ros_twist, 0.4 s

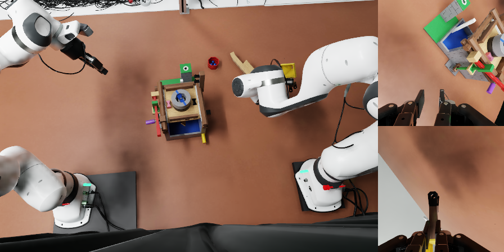R 396 -440 164, 33 -79 -52, 43 61 -66, 12. L 433 351 273, -20 -50 -84, -58 -63 51, 27. Camera -165 28 1171, 35 -1 -94, -6 -100 -1

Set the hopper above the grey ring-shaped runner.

right_twist: {linear: {x: -0.029, y: 0.081, z: 0.061}, angular: {x: 0.29, y: -0.55, z: -0.39}}
right_gripper: {position: 0.000}
left_twist: {linear: {x: 0.000, y: 0.000, z: 0.000}, angular: {x: 0.00, y: 0.00, z: 0.00}}
left_gripper: {position: 0.027}
